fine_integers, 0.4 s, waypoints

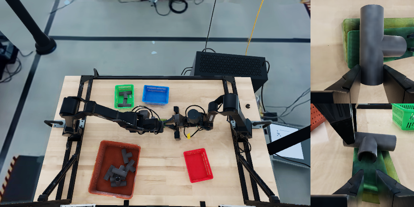R 52 -38 26, 2 96 -28, 100 -1 1, 13. L 26 37 41, 25 -36 -90, -11 -93 35, 23. Camera -297 13 1031, 43 0 -90, 1 -100 0
5248,-3798,2634,-14245,-14194,-10765,1294,2589,3722,4093,27496,-824,3809,2263

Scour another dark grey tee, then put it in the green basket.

5216,-3962,2194,-14528,-14374,-10539,1212,2632,6841,3835,27613,-824,3772,0
